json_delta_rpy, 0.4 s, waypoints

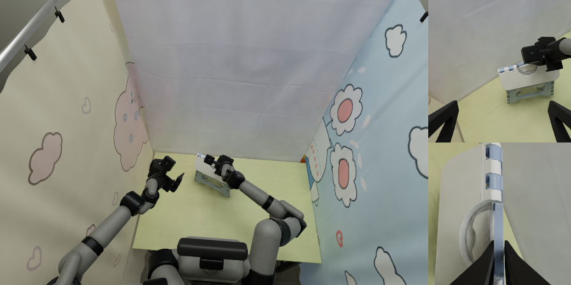R 504 2 279, 60 36 -71, 80 -35 49, 9. L 332 182 515, 79 -38 -48, -51 -84 -19, 89. Camera -124 6 1408, 56 2 -83, 7 -100 3

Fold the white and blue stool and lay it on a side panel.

{"right": {"position": {"x": 9.3, "y": -9.3, "z": 4.7}, "rotation": {"roll": -0.3, "pitch": -0.7, "yaw": 9.5}, "grip": 0.00}, "left": {"position": {"x": 30.3, "y": -37.8, "z": -30.1}, "rotation": {"roll": -1.2, "pitch": 3.3, "yaw": -10.6}}}
